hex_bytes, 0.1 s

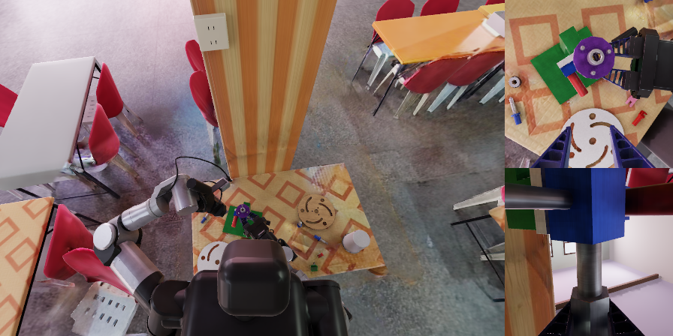R -66 1085 344, -60 17 78, -79 -1 -61, 27. L -138 926 311, 36 92 16, 71 -16 -69, 35. Camera 1314, -2 88 48, 100 2 0

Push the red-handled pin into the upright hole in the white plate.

811802803800800800FFF800800800800800800A6F
